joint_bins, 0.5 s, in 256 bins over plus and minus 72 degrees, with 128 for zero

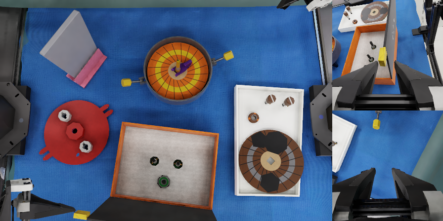R joints -51 -9 15 15 79 -79, 217 -224 244, -11 27 -96, 91 41 0, 25. L joints -65 -12 36 -110 -69 90, -218 175 247, 9 -87 -48, -97 2 -23, 25. Camera -141 -7 792, 21 2 -98, 1 -100 -2

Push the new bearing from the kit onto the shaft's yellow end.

128 128 128 128 128 128 98 123 126 130 126 123 126 95
